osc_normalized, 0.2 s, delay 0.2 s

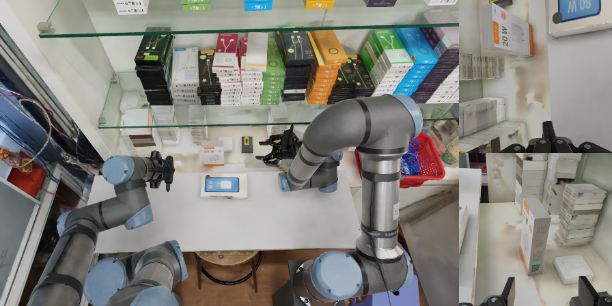R 510 -160 175, 31 85 -43, 95 -29 12, 65. L 381 209 263, 48 -14 -87, -87 5 -49, 0. Camera -114 -28 1127, 54 -1 -84, -3 -100 -1

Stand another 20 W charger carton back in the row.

[-0.026, -0.308, -0.018, 0.032, 0.059, -0.113, -0.50, 0.000, 0.000, 0.000, 0.000, 0.000, 0.000, 1.00]
